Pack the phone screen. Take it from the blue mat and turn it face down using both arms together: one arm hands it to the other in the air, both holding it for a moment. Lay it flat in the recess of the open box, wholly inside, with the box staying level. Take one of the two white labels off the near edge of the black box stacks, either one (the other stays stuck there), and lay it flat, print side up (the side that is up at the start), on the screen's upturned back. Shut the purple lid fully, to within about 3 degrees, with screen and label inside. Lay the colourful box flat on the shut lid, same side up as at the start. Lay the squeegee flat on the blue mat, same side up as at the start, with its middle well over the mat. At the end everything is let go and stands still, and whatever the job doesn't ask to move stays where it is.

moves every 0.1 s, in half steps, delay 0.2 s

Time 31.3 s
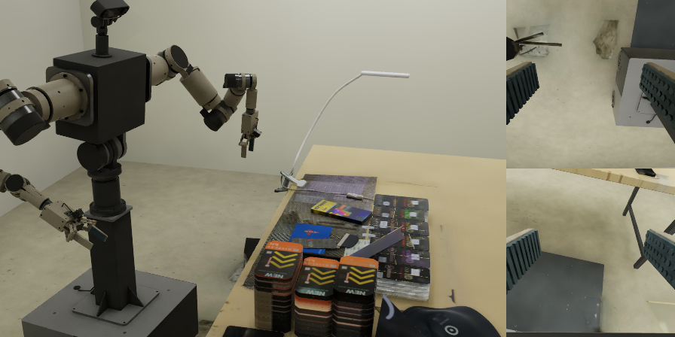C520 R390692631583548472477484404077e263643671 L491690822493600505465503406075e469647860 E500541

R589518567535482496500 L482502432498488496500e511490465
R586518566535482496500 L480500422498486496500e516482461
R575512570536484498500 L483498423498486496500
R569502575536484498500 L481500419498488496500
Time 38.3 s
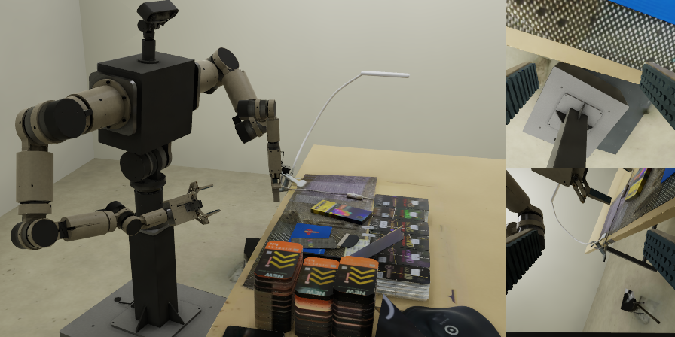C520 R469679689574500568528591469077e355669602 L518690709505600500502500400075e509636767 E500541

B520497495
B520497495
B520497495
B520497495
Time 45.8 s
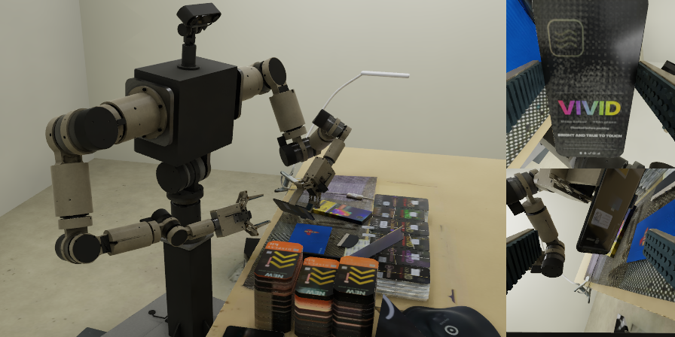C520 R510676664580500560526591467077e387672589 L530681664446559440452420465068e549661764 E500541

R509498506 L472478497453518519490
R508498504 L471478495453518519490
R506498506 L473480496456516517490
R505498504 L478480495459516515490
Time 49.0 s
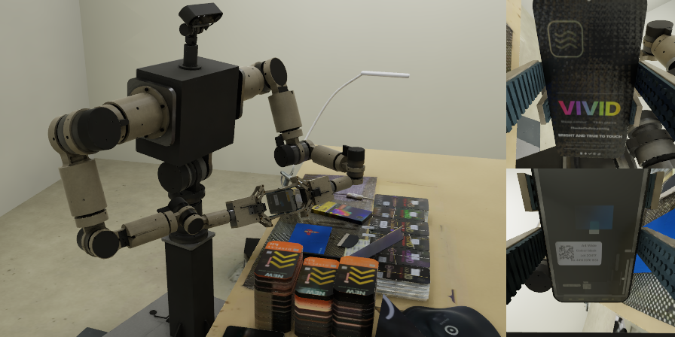C520 R521676673580504560522591464069e397675601 L521672664421500439474410534068e544663761 E500541

B513515512
B513515512
B513515511
B513515511
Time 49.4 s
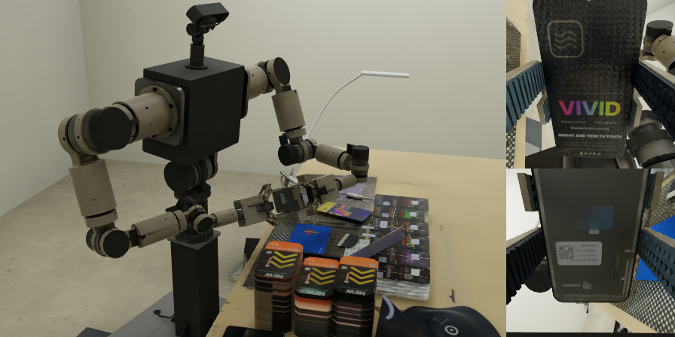C520 R526676676579504561523591465069e404675602 L526672667422500437473410534068e547663765 E500541

B513515512
B513515512
B513515512
B513515511
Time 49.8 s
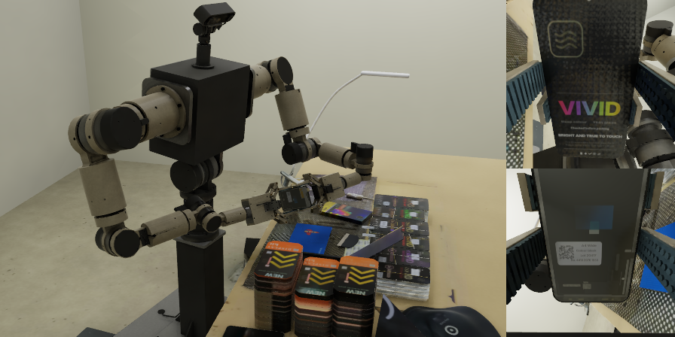C520 R532676680578504563524591465069e411675602 L532672670423500436472410533068e551663768 E500541

B513515511
B514515511
B514515512
B514515512
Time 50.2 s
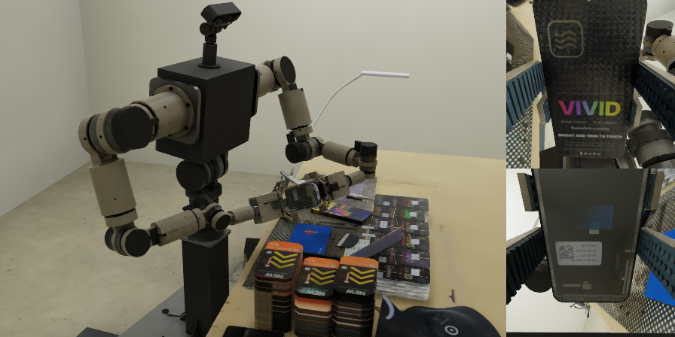C520 R537676683576504565525591466069e417675603 L537672673425500434472410533068e554663772 E500541

B513515512
B513515512
B513515511
B513515511
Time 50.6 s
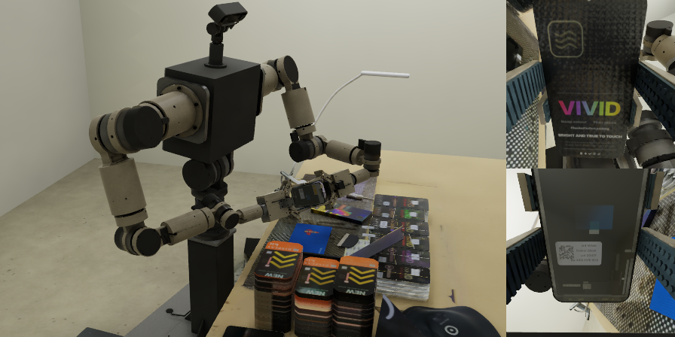C520 R542676687575504566525591466069e424675604 L542672677426500432471410532068e557663776 E500541

B513515511
B513515511
B510511509
B507507505
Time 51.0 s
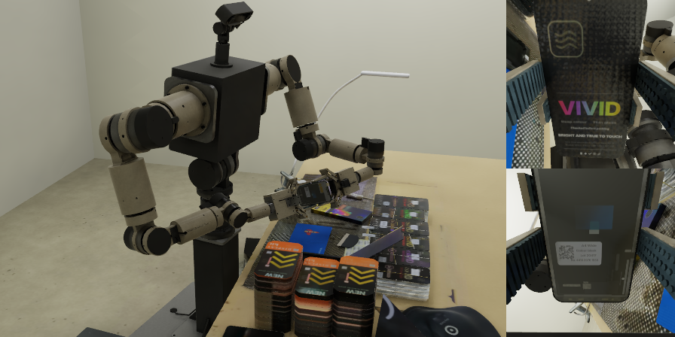C520 R547676690573504568526591467069e431675605 L547672680428500431470410531068e560663780 E500541

B504504503
hold
hold
hold
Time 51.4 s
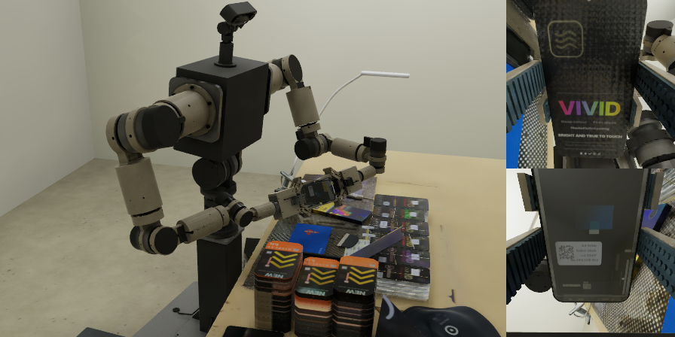C520 R550676692573504569526591467068e435675606 L550672682429500430470410531068e562663782 E500541

hold
L500500500500500500514
L500500500500500500508
L500500500500500500506
hold
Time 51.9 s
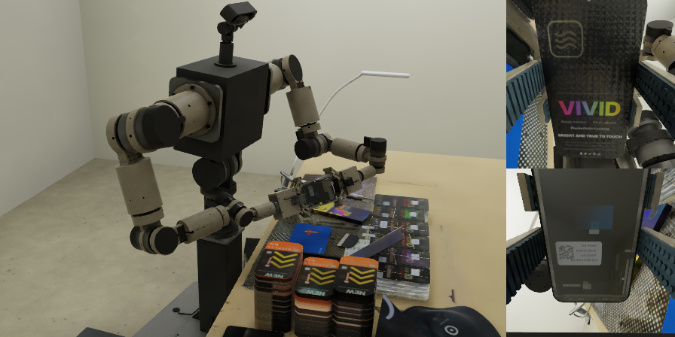C520 R550676692573504569526591467068e435675606 L550672682429500430470410531071e562663782 E500541

hold
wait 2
R491500491 L508500507
R482498482 L516498514
R477506467492500511490 L531500527503498496500
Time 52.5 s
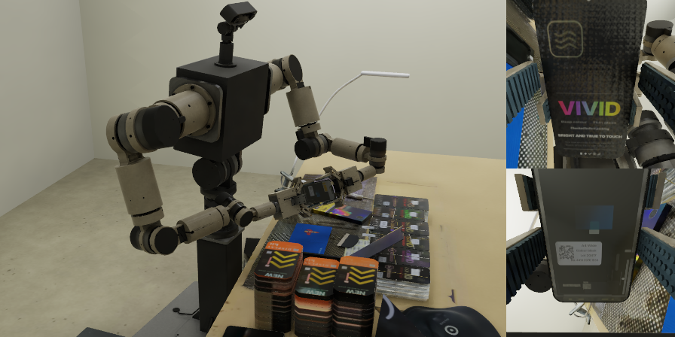C520 R549676692573504569526591467068e434675605 L551672683429500430470410531074e562663782 E500541

R474516452481498520490 L546502540503498492500
R483522444469498528490 L555504535504496476500
R491528437460498536490 L562506525505494460500
R494522434460496537490 L559506520503492452496
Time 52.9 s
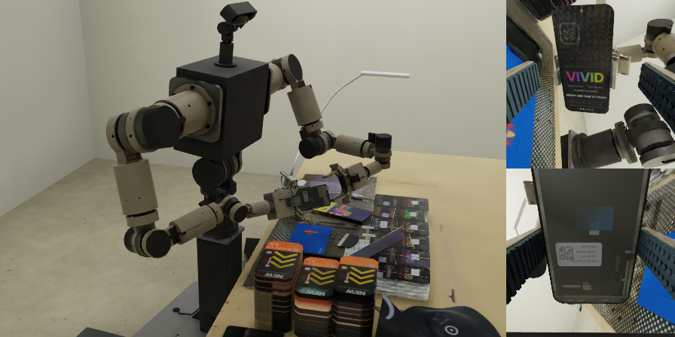C520 R544679684570520568516589457068e433674600 L558672689430505429464411529074e566661786 E500541

R494524434459496538490 L558508514506492448500
R495524436458496537490 L556508515506492448493
R496522437458496536490 L558508514506492448495
R498522434458496537490e613438502 L556510515507492447494
